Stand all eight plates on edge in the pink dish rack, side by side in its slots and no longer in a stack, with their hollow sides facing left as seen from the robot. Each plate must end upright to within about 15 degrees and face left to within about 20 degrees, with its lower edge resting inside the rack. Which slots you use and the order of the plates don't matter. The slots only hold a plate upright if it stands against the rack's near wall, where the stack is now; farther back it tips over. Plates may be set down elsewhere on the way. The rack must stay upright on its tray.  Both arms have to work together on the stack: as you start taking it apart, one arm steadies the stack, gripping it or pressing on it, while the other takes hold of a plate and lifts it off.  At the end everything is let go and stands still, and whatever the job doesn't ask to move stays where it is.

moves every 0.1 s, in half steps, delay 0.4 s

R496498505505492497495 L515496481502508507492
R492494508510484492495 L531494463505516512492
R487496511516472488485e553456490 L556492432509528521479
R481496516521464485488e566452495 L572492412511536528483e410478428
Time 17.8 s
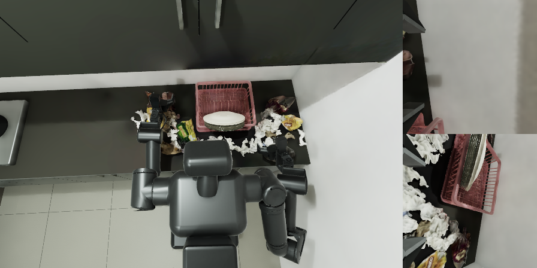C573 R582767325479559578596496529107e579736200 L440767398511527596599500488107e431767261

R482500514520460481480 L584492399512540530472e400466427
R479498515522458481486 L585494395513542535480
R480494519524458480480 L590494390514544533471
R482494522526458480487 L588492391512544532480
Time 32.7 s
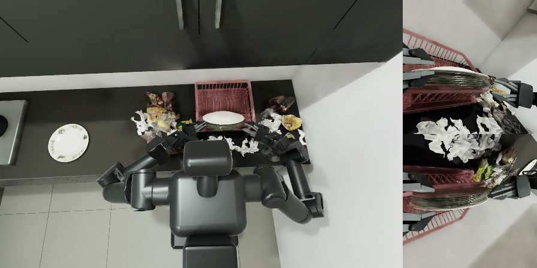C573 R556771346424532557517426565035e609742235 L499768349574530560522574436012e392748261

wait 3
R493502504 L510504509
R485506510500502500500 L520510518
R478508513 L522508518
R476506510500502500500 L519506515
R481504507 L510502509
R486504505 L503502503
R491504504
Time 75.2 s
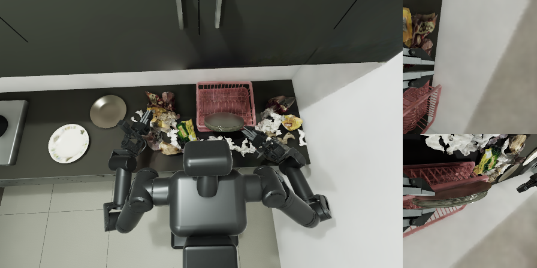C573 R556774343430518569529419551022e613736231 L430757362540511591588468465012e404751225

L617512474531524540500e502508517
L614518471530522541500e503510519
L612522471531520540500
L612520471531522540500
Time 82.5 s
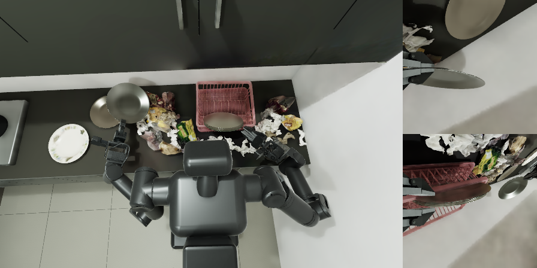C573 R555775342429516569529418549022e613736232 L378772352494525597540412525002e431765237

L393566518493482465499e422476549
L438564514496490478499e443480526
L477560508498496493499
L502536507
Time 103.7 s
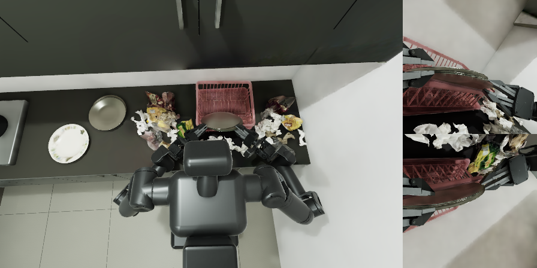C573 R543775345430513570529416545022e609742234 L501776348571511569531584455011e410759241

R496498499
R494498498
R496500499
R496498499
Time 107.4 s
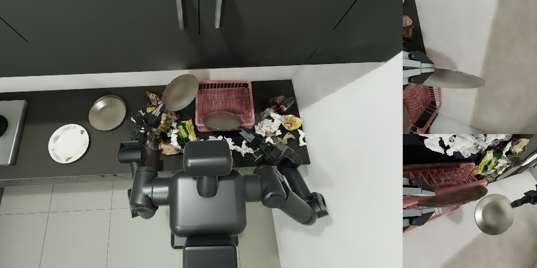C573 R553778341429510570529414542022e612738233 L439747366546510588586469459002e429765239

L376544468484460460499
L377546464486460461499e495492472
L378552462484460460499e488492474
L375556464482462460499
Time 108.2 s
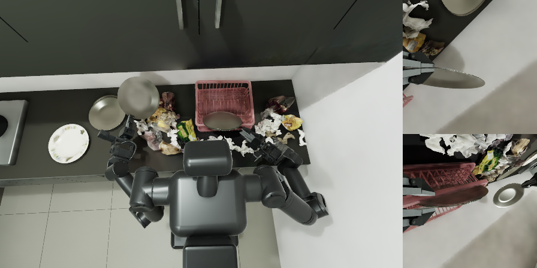C573 R553778341429510570529414542022e612738234 L393765354504519598558420513002e433765234

L366562490479474455499
L374556498484478460499
L385560502487480463499e417476537
L431560502492488477499e443480518
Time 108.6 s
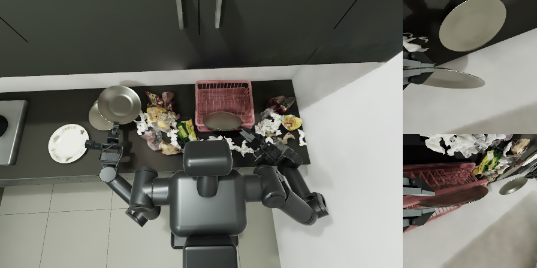C573 R553778342429510570529414542022e612738234 L367777349490533594525410535002e425764237

L475560501496496493499
L499536504
L499508502
L499490504
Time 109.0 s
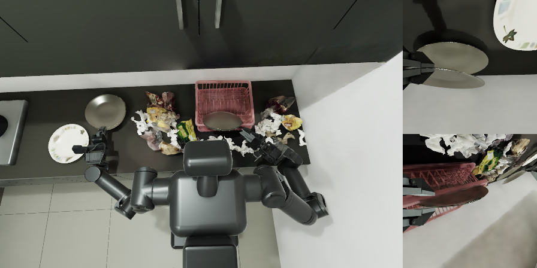C573 R553778342429510570529414542022e612738234 L346790348486545588498411546002e413761243

L499492504
L499492504
L499492504
L499494502
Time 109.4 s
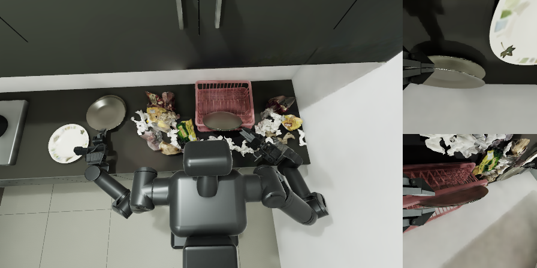C573 R553778342429510570529414542022e612738234 L346796349487546588497411546002e411760244

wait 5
L496520501502500494499
L494542500503500488499
L494544498500498492499
L498532499
L499514502
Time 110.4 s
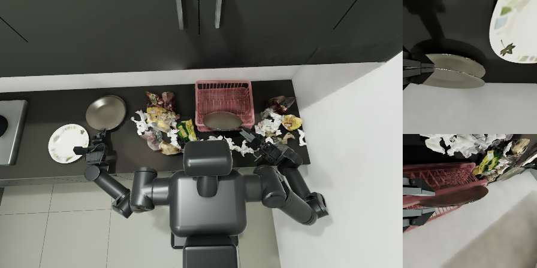C573 R553778342429510570529414542022e612738234 L346796349488545588496411545002e411760245

L500508500
hold
hold
hold
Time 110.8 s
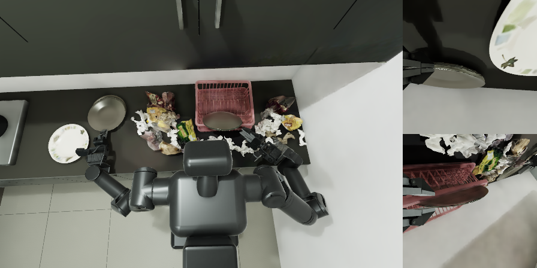C573 R553778342429510570529414542022e612738234 L345802349489545588492411545002e409760246

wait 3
L500502500500500500514
L500504500500500500511
L504494476500500500508
L506482454
L537458454503506511500
L568438471508512525500
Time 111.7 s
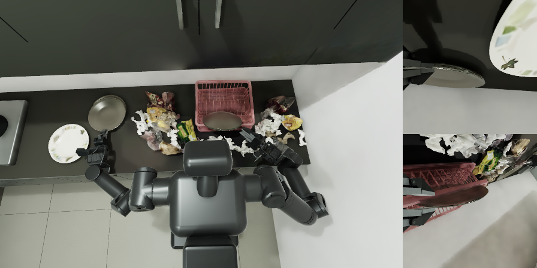C573 R553778342429510570529414542022e612738234 L345802349488545589493411544011e410760245

L597426494513518537500
L607420504516518542500e555498428
L617422513516522542500e538488430
L622434515513528543500
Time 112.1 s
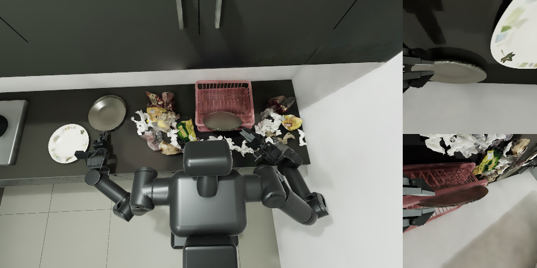C573 R553778342429510570529414542022e612738234 L352793344489540591502409541011e415760238

L619442520514530541500
L615444526514530541500
L614452531514532541500e471474463
L613456533514534539500e449468467
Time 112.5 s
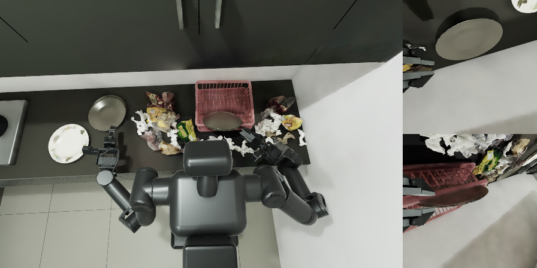C573 R553778342429510570529414542022e612738234 L373776347493525596536411526011e423760227

L614472529510538540500
L611472533510538540500
L607472532512536541500
L608472530516534542500
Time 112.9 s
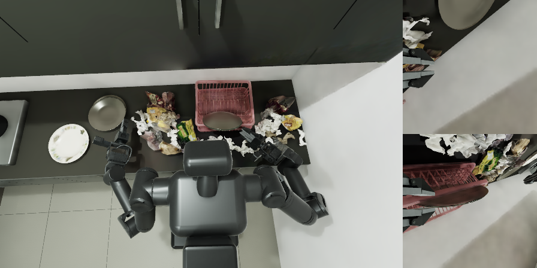C573 R553778342429510570529414542022e612738234 L394764353508514599565424505011e422758222

L608480521518532540500e462490517
L610484514518530540500e466490518
L609496503517528542500
L610498499521528543500
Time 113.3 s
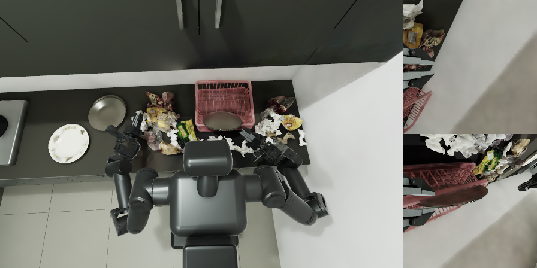C573 R553778342429510570529414542022e612738234 L416759360529512595583448481011e414755223

L608506492524526542500
L608510486526524540500
L606520477526520540500
L603526472526518540500
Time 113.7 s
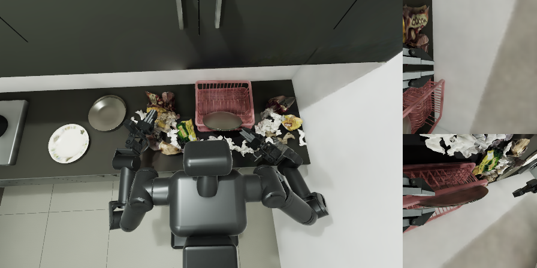C573 R553778342429510570529414542022e612738234 L436757362544510589589480459011e408754226

L602530470527518538500
L600530467529518539500
L598532467529516539500
L598532467529516539500
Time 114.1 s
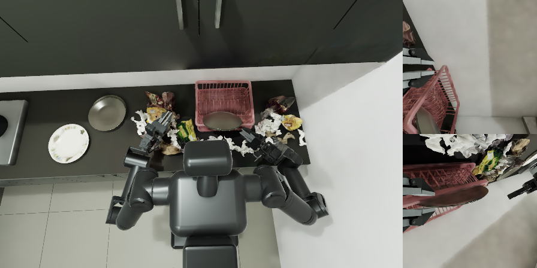C573 R553778342429510570529414542022e612738234 L457759358554507584582518446011e406753228

L594532468529516539500
L589534471531518540500
L578536472529516539500
L568538473527514537500
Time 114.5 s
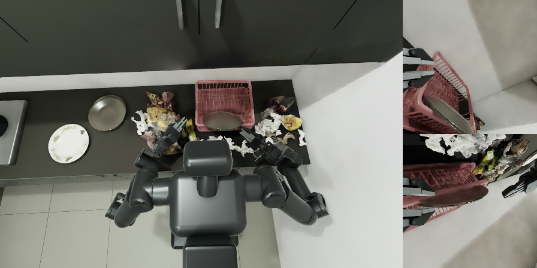C573 R553778342429510570529414542022e612738234 L477765352561507579565553445011e406754231

L551532479521512529500
L537526485515510521500
L518510495508504510500
L507502498
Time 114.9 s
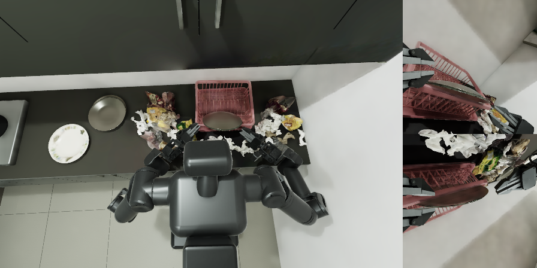C573 R553778342429510570529414542022e612738234 L493772346567509573540579454011e406756236

hold
hold
hold
R487500509498502499500 L508500510
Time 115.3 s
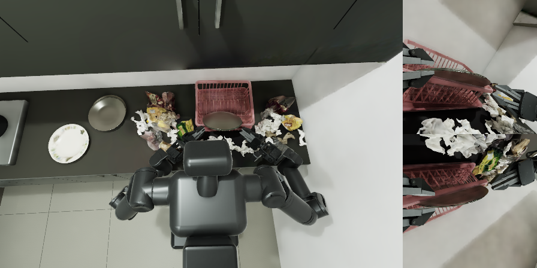C573 R553778342429510570529414542022e612738234 L497776344569511571530585457011e407757238

R474500518 L515502521502500499500
R471498515 L516504523
R478500513 L514502518
R485502508 L508500510
R488500507 L503502505
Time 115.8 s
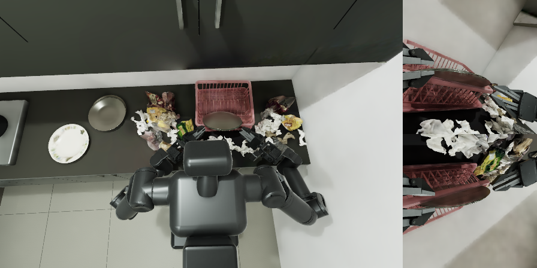C573 R552779343430512571529414543022e611739234 L499776345570511571530585458011e408758239

R486498505 L499504502
R481494501
R478490498
R478490496
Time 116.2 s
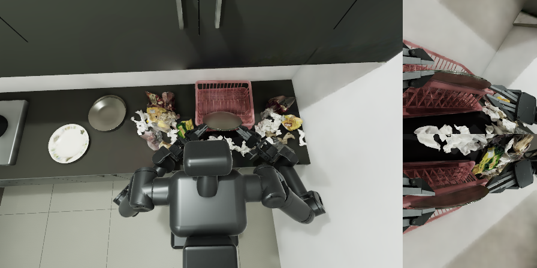C573 R549779345430511571529414543022e610741235 L501775348570510571531586458011e410759241

R478492496
R478494496
R479492494
R479492494
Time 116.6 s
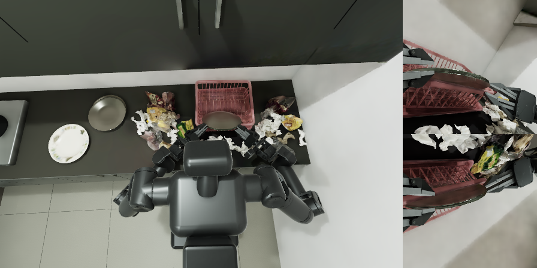C573 R546777345430511571529414542022e609742235 L501776348570510571530586458011e410759241

R485494496 L500500500500500500488
R492498498 L500500500500500500488
L500500500500500500495
hold
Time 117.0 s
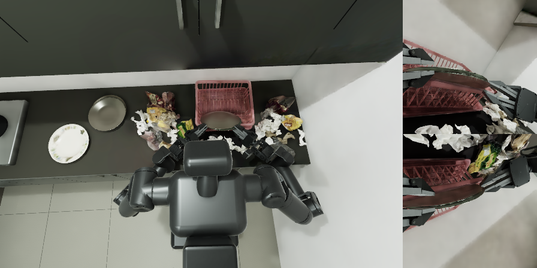C573 R542776345430511571529414542022e608742234 L501776348570510571530586458011e410759241

hold
hold
hold
hold
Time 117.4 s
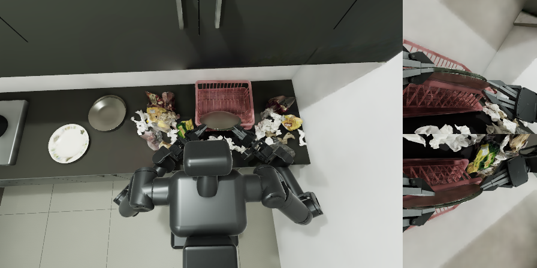C573 R542776344430511571529414543022e608743233 L501776348569510571531586458002e410759242

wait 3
L500476506
L500450515
L488410530489500487499
L476384543478498475499
R516500494 L460368553472496467499
R533500486 L454366554467494462499
R556504476 L438386551467490460499
R568508471496504499500 L430404545468486458499
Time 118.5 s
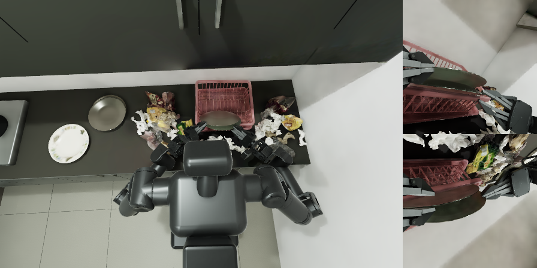C573 R541776344430511570529414543022e608742233 L499764352571514569535578448002e411760243

R582500479489508503500 L411440536469482460499
R589490487481512507500 L403456527472478459499
R593480501473516509500 L391488520472474459499
R593476507468520512500 L389500513472472459499e519502468
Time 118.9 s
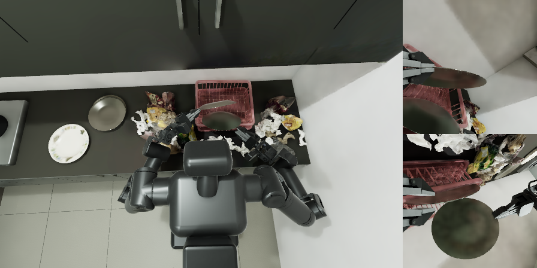C573 R550775340430511571530415543022e611737231 L487745362571514569556548433002e416763247

R591470508468520512500 L383512509470470459499e512498470
R589470508468520512500 L379512508473470462499
R590466510468520512500 L381516503474470460499
R590466510467520514500 L380518498476468458499e525502484
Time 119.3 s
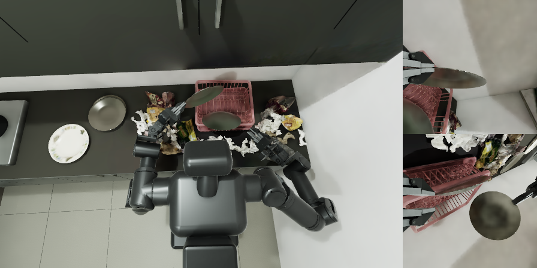C573 R568771341437518576543426552022e616728227 L468741366563510577576513436002e424765244

R578470509474516512500 L377524493478466459499e518500480
R564476507479514507500 L375534488478466461499
R536486504489508503500 L379536481481464457499
R510494501 L378532477483462458499e530502490
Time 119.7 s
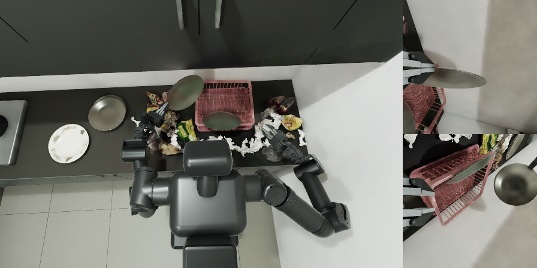C573 R586764343446530579558446561022e619719223 L445745367549510586586477454002e429765241

L377536470484460458499e508496477
L377544464486462461499
L380550461486462461499
L378550460484460460499e490492475
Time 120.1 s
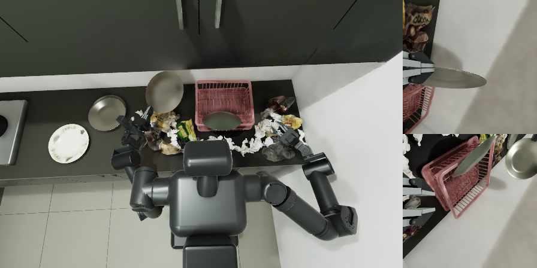C573 R594761344449535579564453561022e620714221 L422752363531511594582446480002e434766238

L378550460484462458499e483494485
L378552462483464458499
L374550467483466458499
L374542474484468458499e449494513
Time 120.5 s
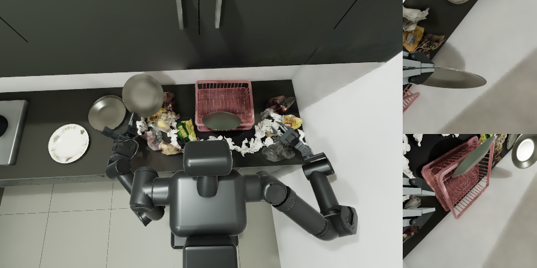C573 R594761344449535579564453561022e620714221 L398761357508516598564424507002e435765235

L370542481483472458499e425486510
L372552481479476457499
L378556485479478457499
L384554491482478460499
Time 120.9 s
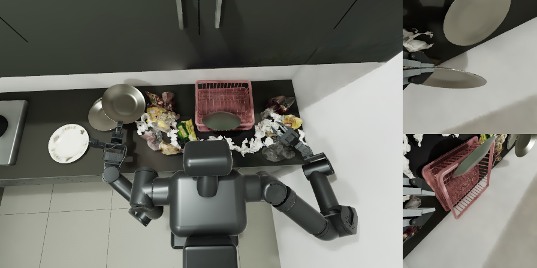C573 R594761344450535579564453561022e620714221 L374772350492529595533410530002e429764237

L428556497492486477499e446482514
L470556502498494493499e471488498
L500540500
L501514498
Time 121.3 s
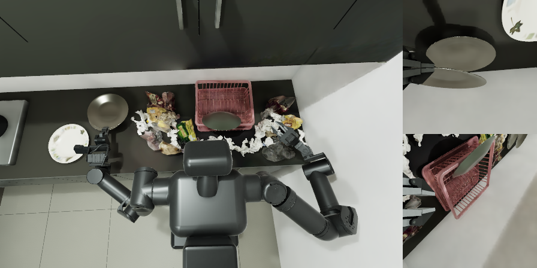C573 R594761344450535579564453561022e620714221 L350785346489547587498412547002e417762240

L498494499
L498494499
L498494499
L498494501
